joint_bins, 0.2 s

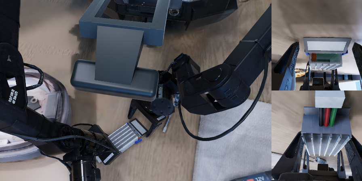R joints 32 120 -106 19 -10 57, 283 -70 25, -30 28 -91, -68 -73 0, 57. L joints -41 142 -62 -85 23 -142, 194 5 13, 38 -31 -87, 64 77 0, 76. Camera 518 42 758, -51 -8 -86, -16 99 0

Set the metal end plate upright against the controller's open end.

128 128 128 128 129 128 45 128 128 128 129 128 128 209
